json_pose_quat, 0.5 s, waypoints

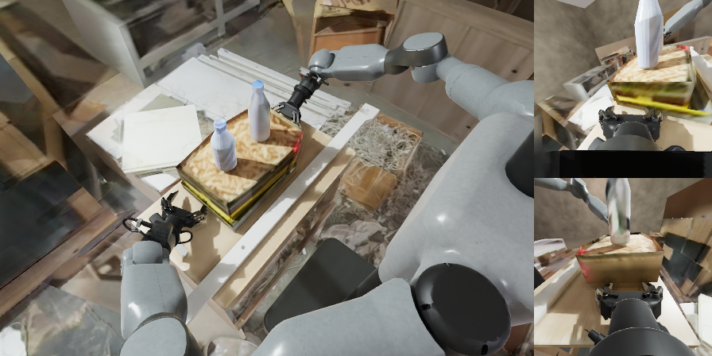R 583 -148 5, -3 89 -46, 100 4 0, 89. L 600 222 16, 48 -76 -44, -88 -42 -23, 89. Camera 128 412 802, 36 -42 -83, -75 -66 0
{"right": {"position": [0.583, -0.148, 0.005], "rotation": [0.373, -0.593, -0.616, -0.361], "gripper": 0.089}, "left": {"position": [0.600, 0.222, 0.016], "rotation": [0.190, 0.684, -0.504, 0.492], "gripper": 0.089}}

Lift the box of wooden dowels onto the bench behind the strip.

{"right": {"position": [0.586, -0.139, 0.003], "rotation": [0.377, -0.591, -0.611, -0.367]}, "left": {"position": [0.602, 0.211, 0.015], "rotation": [0.196, 0.678, -0.504, 0.498]}}
